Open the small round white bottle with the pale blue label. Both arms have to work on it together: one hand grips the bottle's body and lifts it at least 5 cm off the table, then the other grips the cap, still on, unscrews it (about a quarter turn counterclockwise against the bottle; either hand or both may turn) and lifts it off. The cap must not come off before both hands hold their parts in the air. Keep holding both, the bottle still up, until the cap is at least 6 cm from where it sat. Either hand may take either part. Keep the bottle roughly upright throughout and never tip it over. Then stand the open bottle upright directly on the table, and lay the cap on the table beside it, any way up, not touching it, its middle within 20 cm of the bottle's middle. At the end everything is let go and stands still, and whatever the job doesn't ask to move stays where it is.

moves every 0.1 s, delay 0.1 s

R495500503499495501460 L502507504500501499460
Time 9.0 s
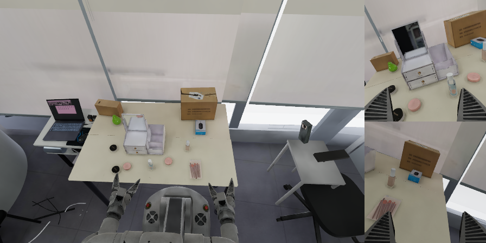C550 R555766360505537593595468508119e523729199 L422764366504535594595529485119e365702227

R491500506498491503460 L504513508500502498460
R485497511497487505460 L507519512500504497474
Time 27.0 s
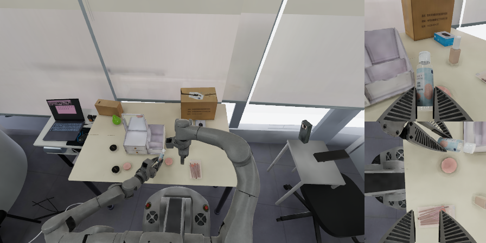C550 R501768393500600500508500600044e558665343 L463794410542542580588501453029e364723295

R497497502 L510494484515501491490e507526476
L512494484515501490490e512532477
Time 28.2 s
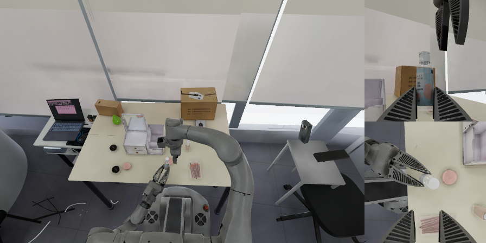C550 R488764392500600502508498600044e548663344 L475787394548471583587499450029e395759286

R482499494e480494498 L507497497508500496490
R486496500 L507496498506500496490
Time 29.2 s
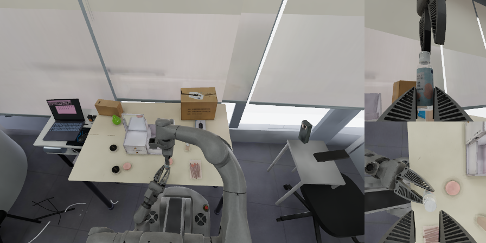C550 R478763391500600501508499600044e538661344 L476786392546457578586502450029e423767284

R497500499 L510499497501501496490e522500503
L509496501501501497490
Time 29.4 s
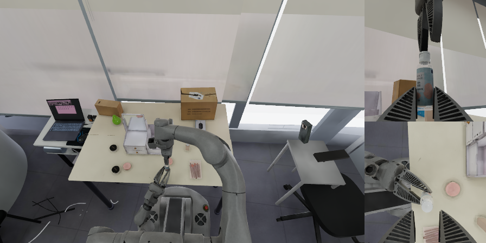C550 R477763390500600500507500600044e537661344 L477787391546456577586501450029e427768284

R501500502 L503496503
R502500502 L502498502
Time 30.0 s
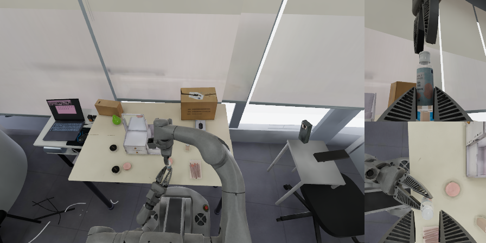C550 R477763390500600500507500600044e536661344 L479785392546455576586500449029e430767285

L498501500
L503499500
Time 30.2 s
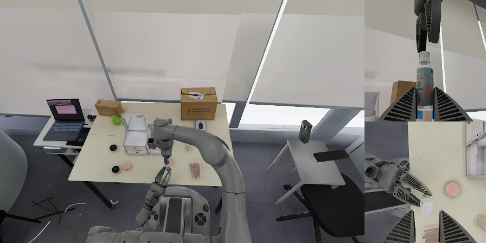C550 R477763391500600500507500600044e536661344 L478786392545455577586500449029e430767285

Le495500498
Le495500498
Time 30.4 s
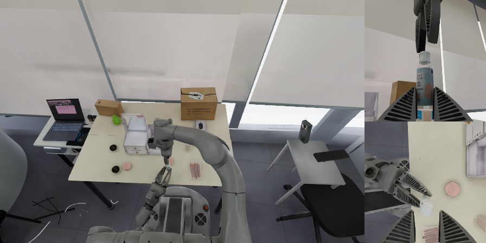C550 R477763391500600500507500600044e536661344 L478786392545455577586500449029e430767285

Le495500498
Le495501497
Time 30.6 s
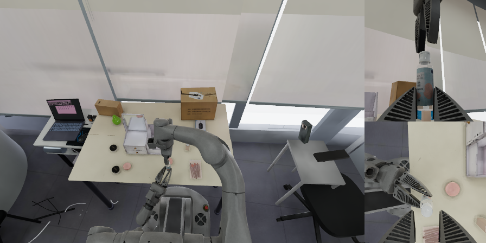C550 R477763390500600500507500600044e536661344 L478786392545455577586500449029e430767285

Le495501497
Le495501497
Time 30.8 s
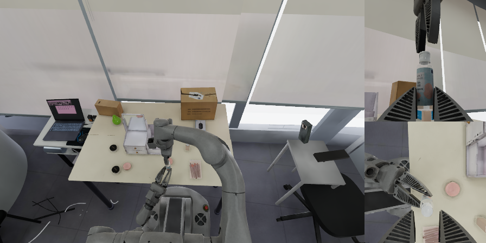C550 R477763390500600500507500600044e536661344 L478786392545455577586500449029e430767285

Le494501497
Le494501497
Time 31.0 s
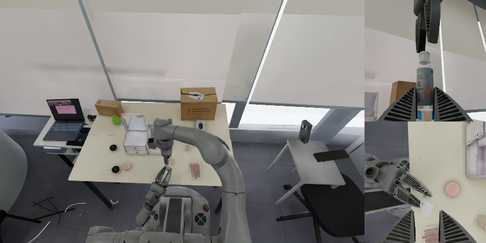C550 R477763390500600500507500600044e536661344 L478786392545455577586500449029e430767285

R499506500
R499510500
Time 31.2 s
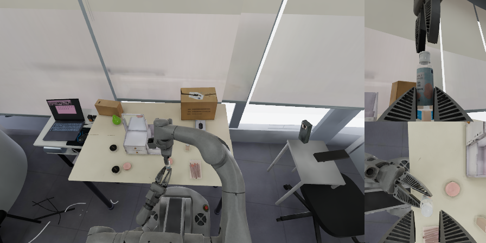C550 R477763391500600500507500600044e536661344 L478786392545455577586500449029e430767285

R499513500
R499512499499500501500
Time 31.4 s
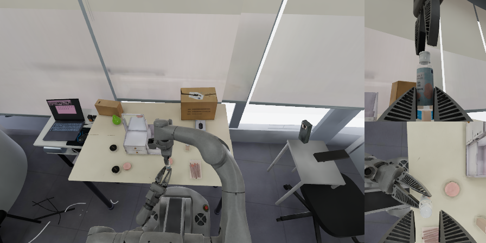C550 R477765391500600501507499600044e536662344 L478786392545455577586500449029e430767285

R499510499
R500507499
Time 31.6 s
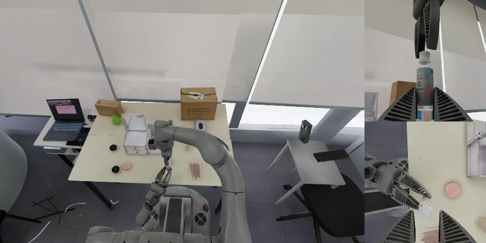C550 R477767391500600500507500600044e537663344 L478786392545455577586500449029e431767285

R499506498
R499507498
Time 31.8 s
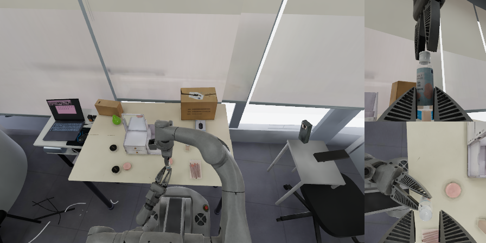C550 R477768391500600500507500600044e537664345 L478786392545455577586500449029e431767285

R499508498e499499499
R499508497e498498499
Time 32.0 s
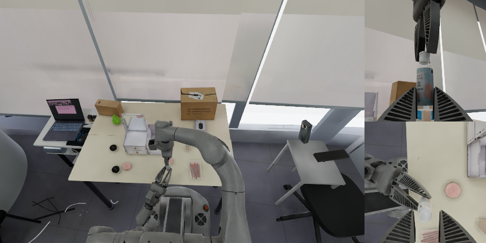C550 R478769391500600500507500600044e537664345 L478786392545455577586500449029e431767285

R497503499
R498501500500501501494
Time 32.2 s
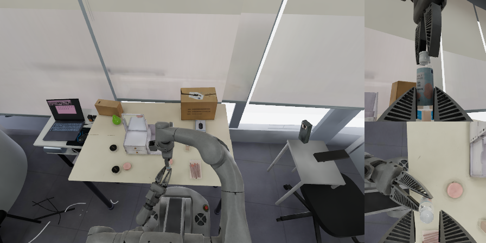C550 R478770391500600500507500600044e537664344 L478786392545455577586500449029e431767285

R498501499500501501494
R498501498500501500488
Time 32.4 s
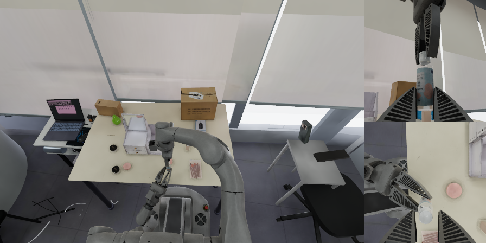C550 R478770391500600500507500600039e537664344 L478786392545455577586500449029e431767285

R498500497499500500488
R497500497499500501488
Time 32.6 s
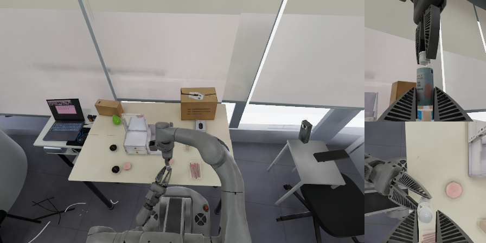C550 R478771391500600500507500600029e537664344 L478786392545455577586500449029e431767285

R499500499500500500488
R499500500500500500488
